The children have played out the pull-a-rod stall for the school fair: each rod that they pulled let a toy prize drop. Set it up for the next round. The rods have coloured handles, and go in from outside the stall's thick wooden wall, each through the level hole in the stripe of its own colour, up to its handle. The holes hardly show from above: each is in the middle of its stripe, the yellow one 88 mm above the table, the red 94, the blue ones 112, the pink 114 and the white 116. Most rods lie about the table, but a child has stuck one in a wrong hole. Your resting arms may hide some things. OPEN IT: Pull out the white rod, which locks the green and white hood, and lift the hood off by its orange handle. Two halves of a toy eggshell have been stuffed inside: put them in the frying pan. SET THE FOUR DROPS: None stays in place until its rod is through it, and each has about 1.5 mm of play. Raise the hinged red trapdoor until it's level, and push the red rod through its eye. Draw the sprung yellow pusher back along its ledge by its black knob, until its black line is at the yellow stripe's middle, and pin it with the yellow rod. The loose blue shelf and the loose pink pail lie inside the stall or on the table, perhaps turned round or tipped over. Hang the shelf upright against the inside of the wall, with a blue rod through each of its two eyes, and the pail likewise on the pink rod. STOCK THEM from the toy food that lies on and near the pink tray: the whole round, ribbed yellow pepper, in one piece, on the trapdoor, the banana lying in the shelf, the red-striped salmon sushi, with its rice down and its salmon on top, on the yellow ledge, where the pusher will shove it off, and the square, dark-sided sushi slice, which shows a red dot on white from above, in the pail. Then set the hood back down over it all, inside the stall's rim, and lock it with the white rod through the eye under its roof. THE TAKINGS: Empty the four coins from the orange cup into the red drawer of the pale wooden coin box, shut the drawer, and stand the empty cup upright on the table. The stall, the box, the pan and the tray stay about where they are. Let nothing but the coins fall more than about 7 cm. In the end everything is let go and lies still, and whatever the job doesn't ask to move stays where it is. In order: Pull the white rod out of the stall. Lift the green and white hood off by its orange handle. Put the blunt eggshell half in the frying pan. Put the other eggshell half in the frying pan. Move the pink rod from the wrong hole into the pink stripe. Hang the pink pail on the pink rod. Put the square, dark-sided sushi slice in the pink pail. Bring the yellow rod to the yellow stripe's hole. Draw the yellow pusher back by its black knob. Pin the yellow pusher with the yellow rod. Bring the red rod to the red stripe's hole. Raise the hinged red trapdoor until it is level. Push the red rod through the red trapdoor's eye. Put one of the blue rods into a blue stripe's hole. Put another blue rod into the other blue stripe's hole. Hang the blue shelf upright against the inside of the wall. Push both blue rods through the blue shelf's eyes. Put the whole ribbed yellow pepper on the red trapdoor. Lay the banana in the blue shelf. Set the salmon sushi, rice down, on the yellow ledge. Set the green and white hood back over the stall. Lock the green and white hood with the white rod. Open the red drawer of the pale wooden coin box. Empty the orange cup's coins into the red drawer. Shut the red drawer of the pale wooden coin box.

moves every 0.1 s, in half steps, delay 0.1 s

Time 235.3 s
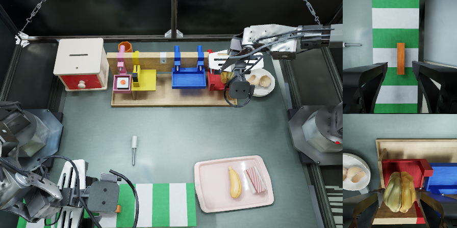C564 R547663367498596527600501503049 L466645263533594500498500600038

R493534490
R495522489
R497512493
R498506496
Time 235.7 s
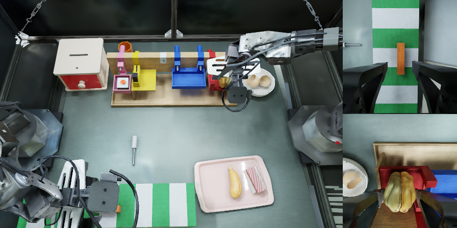C564 R547667366498596527600501503049 L466645263533594500498500600038

R499506498
R497504499
R497504499
R497502497
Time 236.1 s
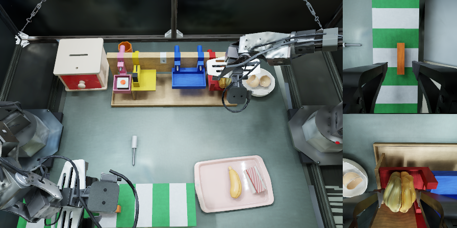C564 R547668366499596527600501503049 L466645263533594500498500600038

hold
hold
R497500499498498501514
R497500499498498501508
